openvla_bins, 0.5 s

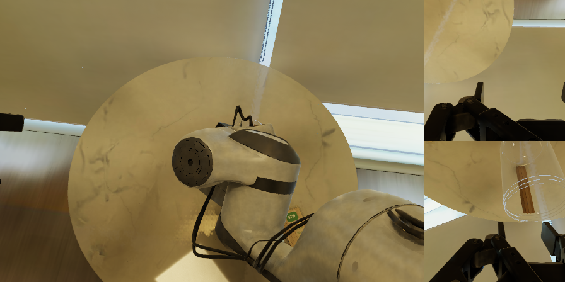R 92 4 834, 35 -7 93, -79 -56 25, 47. L -376 -36 656, 6 -1 100, -99 -11 6, 88. Camera 969, 0 -45 -89

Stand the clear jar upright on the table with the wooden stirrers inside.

126 128 124 128 128 128 144 128 128 128 128 128 128 255
